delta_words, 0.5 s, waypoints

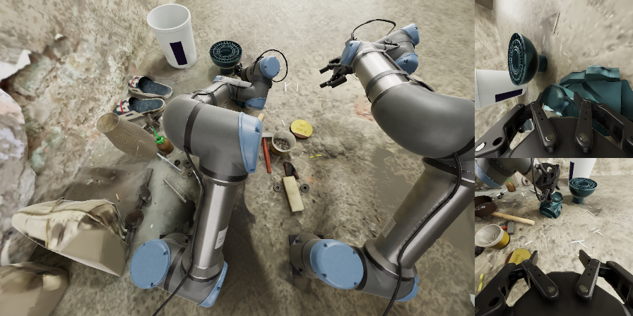R 386 601 663, -70 71 12, 17 0 99, 88. L 2 675 737, -39 72 57, 53 68 -50, 67. Camera 769, 0 92 40, 100 0 0

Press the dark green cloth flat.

R right 0 tipaway 0 L left 18 down 21 away 12 tipaway 4 ccw 9 tipright 5 close 1
